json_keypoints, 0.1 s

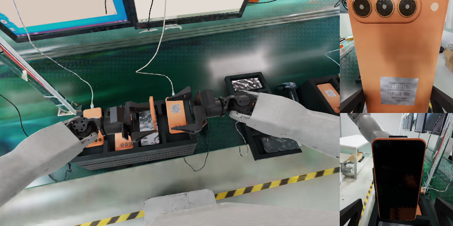R 394 12 347, -1 100 2, 99 1 17, 89. L 399 80 310, 0 -100 -1, -99 0 -16, 75. Base. Head -9 63. Camera 168 49 803, 45 -6 -89, -15 -99 -1
{"right": {"points": [395.0, -108.3, 344.5, 339.9, 11.2, 337.9, 447.2, 12.1, 356.5]}, "left": {"points": [399.5, 199.6, 311.4, 352.4, 79.7, 302.7, 446.4, 79.5, 318.2]}, "base": [0.0, 0.0, 0.000], "head": [-0.150, 1.102]}

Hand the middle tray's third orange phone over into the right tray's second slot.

{"right": {"points": [395.6, -104.8, 344.3, 340.4, 14.9, 338.3, 448.6, 15.4, 357.1]}, "left": {"points": [399.2, 199.3, 311.2, 372.4, 79.3, 305.8, 426.3, 79.3, 314.7]}}
